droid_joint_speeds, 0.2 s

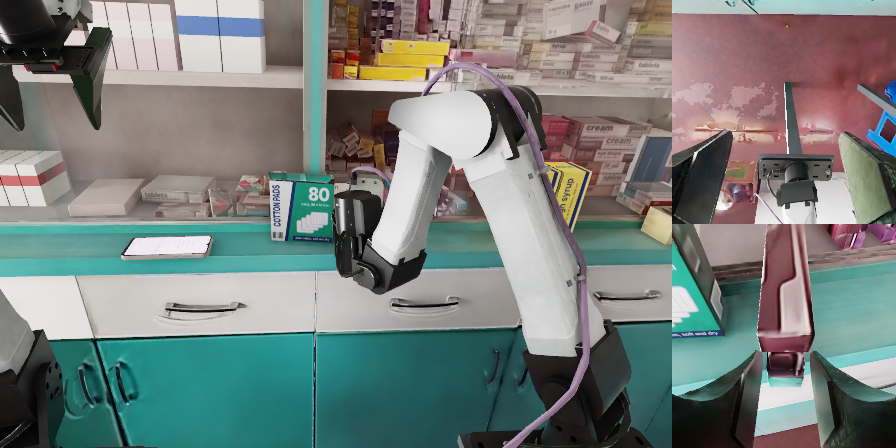R joints 34 125 46 68 44 7, 451 -103 24, 97 -18 -14, -18 -98 1, 38. L joints 12 86 110 -87 6 9, 275 315 293, 45 -1 -89, 2 -100 2, 87. Camera -250 8 406, 89 -8 -44, -7 -100 3

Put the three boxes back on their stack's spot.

[0.00, 0.00, 0.00, 0.00, 0.00, 0.00, 0.70, 0.00, 0.00, 0.00, 0.00, 0.00, 0.00, 0.00]
